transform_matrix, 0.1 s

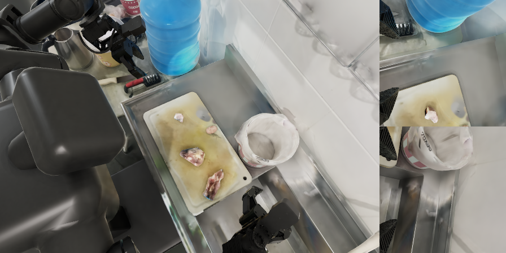R 420 -285 345, 70 11 -70, 16 -99 0, 90. L 285 374 309, 41 -12 -91, -28 -96 0, 78. Camera 172 -211 1080, 18 33 -93, 88 -48 0
right matrix: 0.694 0.157 0.703 0.420 0.108 -0.988 0.113 -0.285 0.712 -0.002 -0.702 0.345; gripper: 0.090
left matrix: 0.870 -0.281 0.406 0.285 -0.254 -0.960 -0.121 0.374 0.423 0.002 -0.906 0.309; gripper: 0.078

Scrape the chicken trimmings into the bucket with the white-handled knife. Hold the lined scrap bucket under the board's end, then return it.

right matrix: 0.713 0.139 0.687 0.432 0.093 -0.990 0.104 -0.274 0.695 -0.010 -0.719 0.344
left matrix: 0.901 -0.280 0.332 0.254 -0.262 -0.960 -0.097 0.388 0.346 0.000 -0.938 0.299; gripper: 0.075
